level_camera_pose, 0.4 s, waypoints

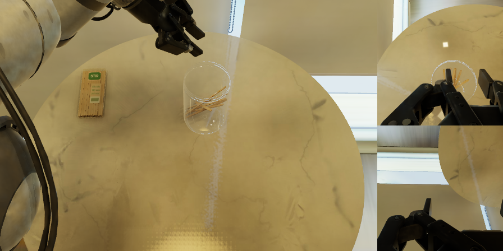R 361 582 343, -1 89 45, -100 -1 -1, 87. L 16 679 586, 65 75 -7, -11 0 -99, 40. Camera 958, 0 86 51, 100 0 0
R590645336499589545400499499087 L504670396565575493489500401040

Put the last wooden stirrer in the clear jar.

done
